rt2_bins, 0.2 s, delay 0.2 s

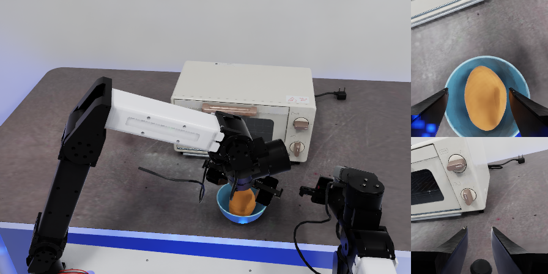R 236 -272 108, 96 17 -22, 11 -96 -26, 26. L 207 -83 95, 58 -4 -82, -30 -94 -16, 69. Camera -485 -78 734, 80 9 -59, 11 -99 0

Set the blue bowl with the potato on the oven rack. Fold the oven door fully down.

0 128 128 128 128 128 128 180 136 134 133 145 112 112 53
